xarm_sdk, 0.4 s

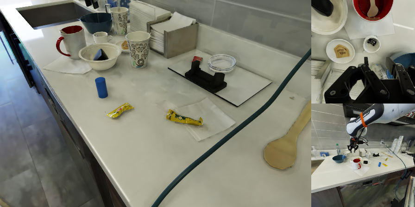R 706 252 177, 17 0 -99, 16 99 3, 41. Camera 69 -422 387, 67 40 -63, 51 -86 -1
arm.set_servo_cartesian([706.3, 252.1, 177.4, 178.5, 9.4, 170.7])
arm.set_gripper_position(409)

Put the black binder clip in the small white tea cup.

arm.set_servo_cartesian([697.7, 246.8, 174.2, 179.9, 9.7, 170.1])
arm.set_gripper_position(406)
